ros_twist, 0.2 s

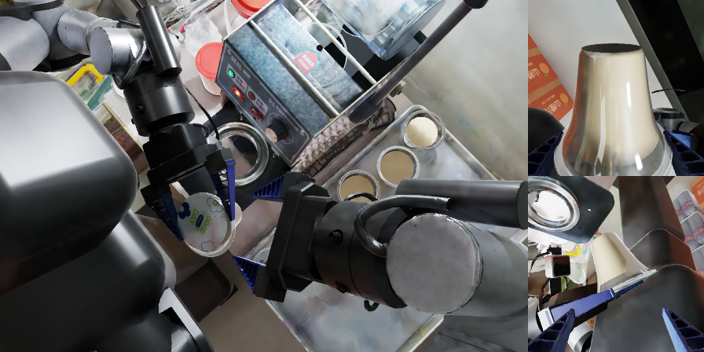R 189 -163 429, -33 47 -82, -83 -55 2, 82. L 143 -115 373, -30 -95 -12, 82 -32 48, 93. Camera 191 -191 951, 11 13 -99, 76 -65 0

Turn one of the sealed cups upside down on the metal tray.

right_twist: {linear: {x: 0.025, y: 0.027, z: -0.082}, angular: {x: -0.18, y: 0.38, z: -0.80}}
right_gripper: {position: 0.075}
left_twist: {linear: {x: -0.040, y: 0.112, z: -0.007}, angular: {x: -0.81, y: -1.39, z: -0.14}}
left_gripper: {position: 0.090}
